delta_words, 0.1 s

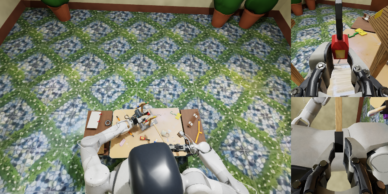R 197 1126 168, -100 1 2, 1 100 0, 14. L 50 1191 450, 88 0 47, 47 0 -88, 23. Camera 1324, 2 89 46, 100 -2 0

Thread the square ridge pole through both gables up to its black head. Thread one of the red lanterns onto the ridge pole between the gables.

R left 4 up 2 away 4 tipaway 0 close 14 L right 0 tipaway 0 close 18
